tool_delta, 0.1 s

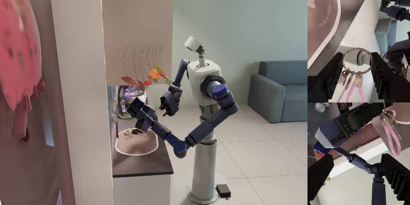R 59 668 1664, -48 17 -86, 44 89 -7, 52. L -6 732 1634, 44 54 72, 37 -84 41, 29. Camera 871, 0 34 94, 100 0 0

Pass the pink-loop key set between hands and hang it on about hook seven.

R500500500500500500501 L500528500463501472471
